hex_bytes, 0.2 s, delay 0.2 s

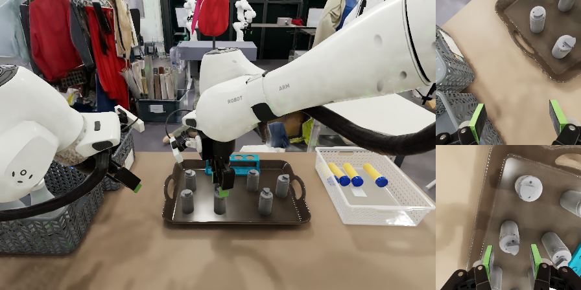R 8 444 538, 0 100 0, -31 0 95, 54. L -225 390 496, 21 85 48, 84 9 -53, 85. Camera 532, 0 51 86, 100 0 0

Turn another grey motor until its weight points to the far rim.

95982B7EA7FC8009F35D5800800800800800800000
